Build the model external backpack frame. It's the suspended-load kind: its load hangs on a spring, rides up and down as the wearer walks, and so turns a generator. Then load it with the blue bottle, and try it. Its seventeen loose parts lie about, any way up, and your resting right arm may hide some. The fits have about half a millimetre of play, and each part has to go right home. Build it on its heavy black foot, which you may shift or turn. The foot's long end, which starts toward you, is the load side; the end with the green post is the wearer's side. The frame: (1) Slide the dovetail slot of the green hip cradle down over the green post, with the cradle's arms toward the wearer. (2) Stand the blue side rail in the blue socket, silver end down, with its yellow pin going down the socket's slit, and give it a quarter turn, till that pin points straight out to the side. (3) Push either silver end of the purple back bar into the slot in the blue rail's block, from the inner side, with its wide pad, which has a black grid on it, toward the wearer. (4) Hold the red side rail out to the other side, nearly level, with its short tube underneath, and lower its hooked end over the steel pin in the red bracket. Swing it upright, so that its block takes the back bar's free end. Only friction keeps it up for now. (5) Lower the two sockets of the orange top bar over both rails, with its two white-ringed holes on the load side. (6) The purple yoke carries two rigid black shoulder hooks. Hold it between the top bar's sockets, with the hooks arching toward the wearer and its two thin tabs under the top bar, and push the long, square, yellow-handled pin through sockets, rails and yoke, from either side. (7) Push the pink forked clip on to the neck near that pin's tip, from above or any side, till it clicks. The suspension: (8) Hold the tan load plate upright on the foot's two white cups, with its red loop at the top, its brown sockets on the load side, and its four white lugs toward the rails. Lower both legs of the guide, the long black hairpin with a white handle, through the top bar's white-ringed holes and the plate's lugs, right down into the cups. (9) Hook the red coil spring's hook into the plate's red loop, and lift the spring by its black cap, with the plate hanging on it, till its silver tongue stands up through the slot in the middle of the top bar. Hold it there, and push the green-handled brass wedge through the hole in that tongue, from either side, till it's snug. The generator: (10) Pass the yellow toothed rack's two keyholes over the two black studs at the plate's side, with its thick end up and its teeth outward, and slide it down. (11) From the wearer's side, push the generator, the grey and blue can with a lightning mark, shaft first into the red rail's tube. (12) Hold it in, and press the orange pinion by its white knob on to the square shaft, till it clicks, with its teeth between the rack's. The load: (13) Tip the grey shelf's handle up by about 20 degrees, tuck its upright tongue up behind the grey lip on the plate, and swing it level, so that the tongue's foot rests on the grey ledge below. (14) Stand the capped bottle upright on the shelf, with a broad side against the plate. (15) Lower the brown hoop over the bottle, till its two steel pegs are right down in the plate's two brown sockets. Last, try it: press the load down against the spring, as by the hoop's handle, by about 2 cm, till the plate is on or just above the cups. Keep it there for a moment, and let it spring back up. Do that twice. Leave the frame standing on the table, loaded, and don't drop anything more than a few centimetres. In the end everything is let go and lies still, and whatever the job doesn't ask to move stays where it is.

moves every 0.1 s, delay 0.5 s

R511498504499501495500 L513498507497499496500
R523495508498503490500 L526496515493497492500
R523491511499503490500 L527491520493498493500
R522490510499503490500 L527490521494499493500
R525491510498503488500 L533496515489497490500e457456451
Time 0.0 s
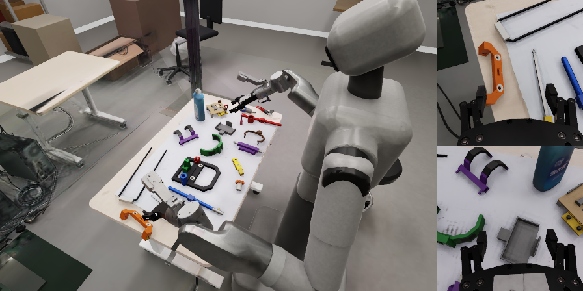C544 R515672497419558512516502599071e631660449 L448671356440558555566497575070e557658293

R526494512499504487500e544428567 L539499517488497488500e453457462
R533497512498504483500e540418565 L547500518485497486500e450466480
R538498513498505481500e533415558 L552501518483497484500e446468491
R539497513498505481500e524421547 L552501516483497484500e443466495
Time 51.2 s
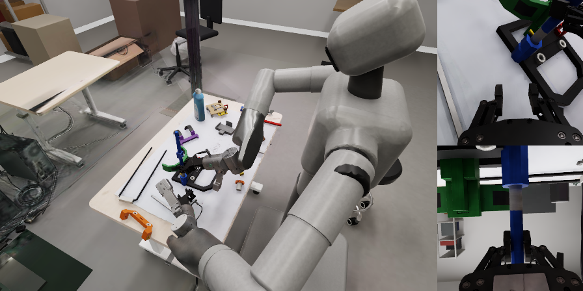C544 R460685409421551534460499408014e546612447 L466699386480550584578456544031e518620277

R500503500
hold
hold
hold
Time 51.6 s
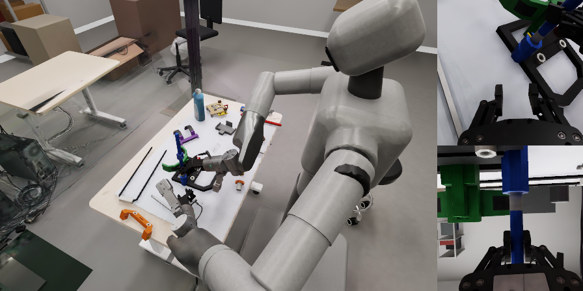C544 R460687409421551534460500408014e546615447 L466699386480550584578456544031e518620277

R501503500
R501506500
R501507500
R501507500
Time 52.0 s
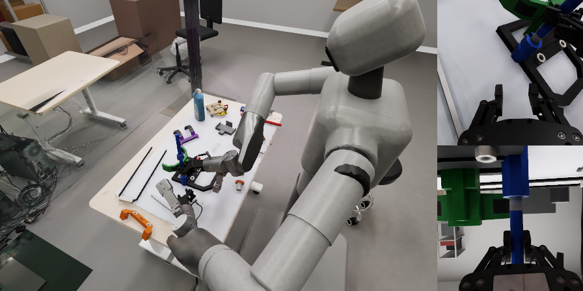C544 R460688409421551534460499408014e547616447 L466699386480550584578456544031e518620277

R501507500
R501506500e504510501
R501504500e504509502
R501503500
hold
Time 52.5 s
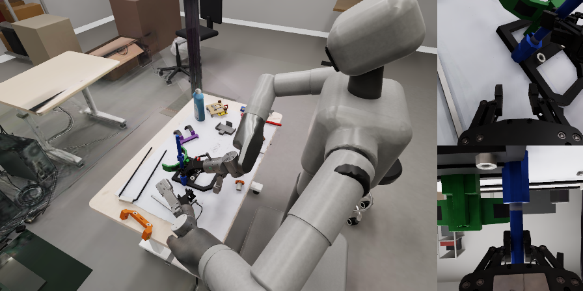C544 R460690409421551534460499408014e547617447 L466699386480550584578456544031e518620277

hold
hold
R501501500500492500490
R500500499500483500490
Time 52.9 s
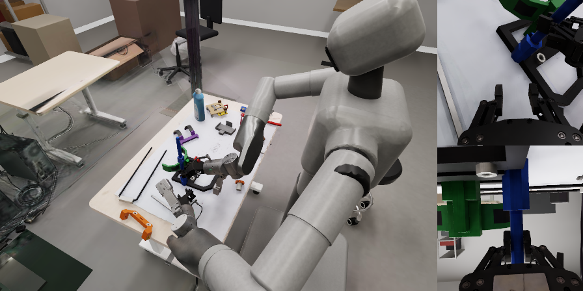C544 R460691409421550534460499408014e548620447 L466699386480550584578456544031e518620277

R500500499500480500490
R501500500500481500490
R501500500500481499490e514494530
R501500500500480499490e515494528
R501500501499481500490
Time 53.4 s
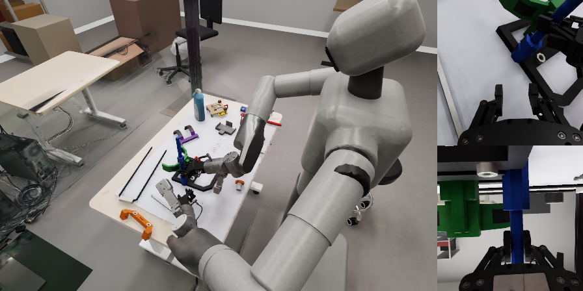C544 R460691409418550528467499406014e549619450 L466699386480550584578456544031e518620277

R502500500500482500490
R502500500500482500490
R501500500500481500490
R501500501500481500490
